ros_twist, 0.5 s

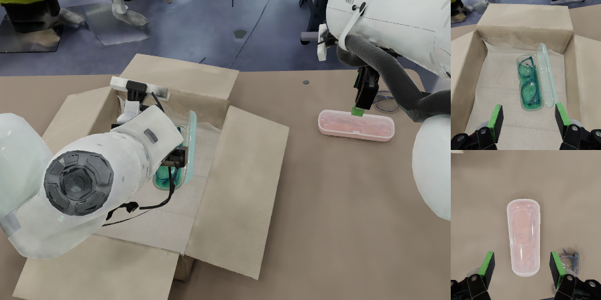R 612 -369 97, 0 7 -100, 97 -23 -2, 76. L 433 30 163, 70 -8 -71, -11 -99 0, 71. Camera -99 -88 826, 62 -1 -78, -1 -100 0

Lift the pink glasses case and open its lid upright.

right_twist: {linear: {x: 0.004, y: -0.007, z: -0.020}, angular: {x: -0.09, y: 0.01, z: 0.09}}
right_gripper: {position: 0.076}
left_twist: {linear: {x: 0.002, y: -0.002, z: 0.036}, angular: {x: 0.00, y: 0.00, z: 0.00}}
left_gripper: {position: 0.072}
